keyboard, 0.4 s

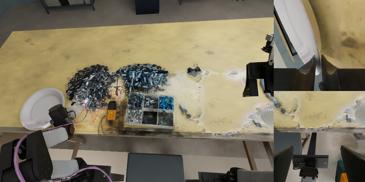R 367 469 252, 2 90 43, 100 -1 -4, 87. L -521 722 281, -63 55 55, 44 84 -32, 9. Camera 772, -9 85 52, 99 10 0

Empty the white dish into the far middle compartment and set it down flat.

L> a2 f11 s1 x9
